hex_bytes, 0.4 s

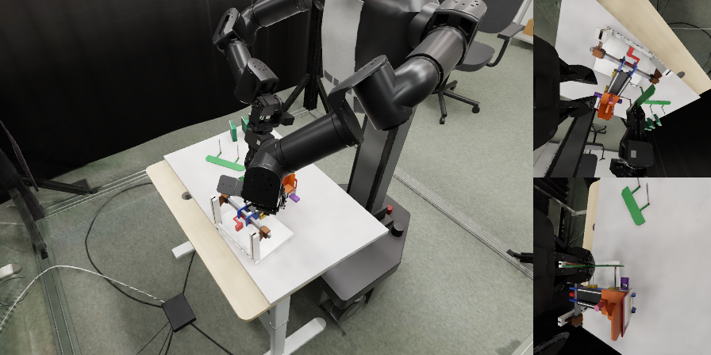R -53 814 847, -22 95 -20, 68 0 -73, 3. L 26 774 698, 11 76 65, 28 -65 71, 27. Camera 964, 0 70 72, 100 0 0

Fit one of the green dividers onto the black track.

800826800800800800FFF800800800800800800B49
